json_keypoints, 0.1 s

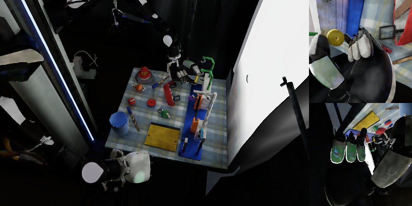R 350 -300 113, -34 83 -45, -92 -18 36, 64, tips 47 123 71, 58 38 85, 27 85 -4, 45 78 -12, 57 81 -32. L 556 179 72, 99 -4 -14, -14 -15 -98, 41, tips 36 -106 74, 40 -43 81, 18 -76 6, 34 -76 -8, 48 -75 -21. Camera 505 -573 815, -13 59 -79, 98 21 0
{"right": {"points": [391.2, -399.2, 167.0, 388.9, -292.5, 97.9, 311.6, -307.9, 128.2], "thumb": [47.2, 122.6, 70.8], "index": [58.4, 37.5, 84.8], "middle": [27.1, 85.0, -4.5], "ring": [45.0, 78.1, -12.1], "little": [56.8, 80.6, -31.7]}, "left": {"points": [437.7, 183.9, 88.2, 552.1, 174.2, 42.2, 560.7, 183.4, 101.7], "thumb": [36.4, -106.3, 73.9], "index": [40.0, -42.5, 81.2], "middle": [18.4, -76.1, 5.5], "ring": [33.7, -75.6, -7.9], "little": [48.5, -75.3, -21.1]}}

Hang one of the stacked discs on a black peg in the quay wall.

{"right": {"points": [391.3, -399.1, 167.0, 391.8, -291.8, 96.7, 308.7, -308.4, 129.3], "thumb": [47.3, 122.2, 70.8], "index": [58.5, 38.1, 84.7]}, "left": {"points": [445.0, 182.1, 88.2, 560.6, 173.7, 49.5, 567.1, 181.3, 94.3]}}
